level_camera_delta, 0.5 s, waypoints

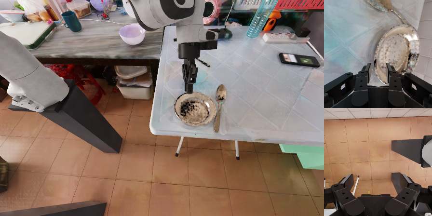R -212 142 -167, -5 100 2, -99 -5 11, 85. L 90 382 336, 4 83 -56, 9 -56 -82, 28. Camera 441, -3 84 54, 100 3 0

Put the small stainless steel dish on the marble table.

L510514496501498498501
